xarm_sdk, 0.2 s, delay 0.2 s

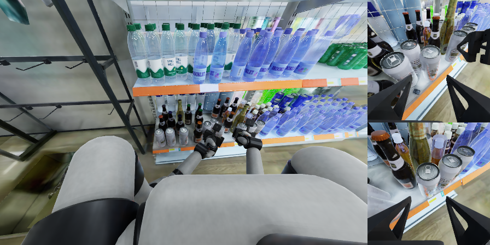R 510 -343 146, 73 -36 -59, -43 -90 2, 76. L 496 -158 148, 74 -54 -41, -60 -80 -2, 76. Base. Camera 65 62 709, 70 0 -71, -1 -100 0
right.set_servo_cartesian([509.6, -343.5, 145.6, 178.4, -54.1, -24.1])
right.set_gripper_position(720)
left.set_servo_cartesian([496.4, -157.7, 148.3, -177.6, -65.9, -38.7])
left.set_gripper_position(717)
base.move(0.0, 0.0, 0.0)

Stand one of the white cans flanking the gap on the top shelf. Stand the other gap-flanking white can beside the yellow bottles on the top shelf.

right.set_servo_cartesian([537.0, -350.8, 135.1, 179.4, -54.4, -27.6])
right.set_gripper_position(729)
left.set_servo_cartesian([522.8, -182.3, 134.6, -180.2, -65.8, -35.9])
left.set_gripper_position(728)
base.move(0.1, 0.0, 0.0)
